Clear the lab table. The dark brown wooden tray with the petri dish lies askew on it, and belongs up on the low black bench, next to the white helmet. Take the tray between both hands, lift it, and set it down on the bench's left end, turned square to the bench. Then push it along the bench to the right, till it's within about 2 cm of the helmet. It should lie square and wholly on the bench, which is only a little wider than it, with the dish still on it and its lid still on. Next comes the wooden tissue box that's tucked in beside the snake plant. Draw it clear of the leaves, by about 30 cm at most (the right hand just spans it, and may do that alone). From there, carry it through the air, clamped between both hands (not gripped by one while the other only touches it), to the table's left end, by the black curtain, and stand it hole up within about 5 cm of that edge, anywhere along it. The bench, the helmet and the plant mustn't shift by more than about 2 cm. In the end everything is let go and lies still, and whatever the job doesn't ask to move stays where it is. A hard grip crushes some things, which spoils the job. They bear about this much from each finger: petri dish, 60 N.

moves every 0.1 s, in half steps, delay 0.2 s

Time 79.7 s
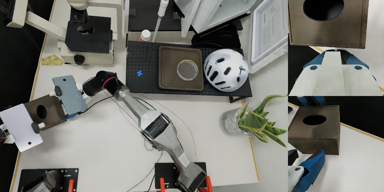C574 R432708284430564469459498591056 L397708270512593536540529413000

R556476519507498511500 L493426502512500504500
R560472517510498516500 L498420503515500507500
R543476514509500515500 L499436504513500506500
R533480516509500515500 L506446505512500504500
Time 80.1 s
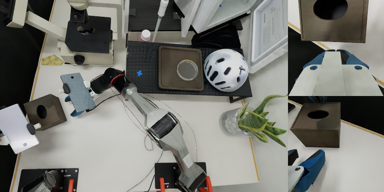C574 R441705287428562470457494590056 L396699270510591540539533414000

R528482517508502512500 L510450510512500504500
R526484513508502512500 L513452510512498504500
R523486513507502511500 L513458510510500503500
R516490515507502508500 L509466507508500503500
